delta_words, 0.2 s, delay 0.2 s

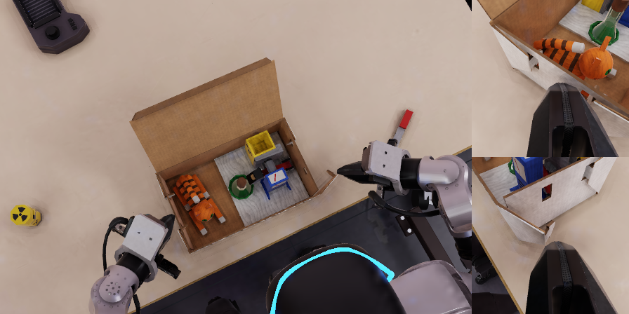R 182 855 165, -81 58 14, 18 2 98, 0. L -109 853 83, 40 58 71, 87 -1 -49, 0. Camera 918, 0 98 22, 100 0 0

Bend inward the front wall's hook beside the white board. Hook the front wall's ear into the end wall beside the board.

R right 4 up 1 near 4 tipaway 0
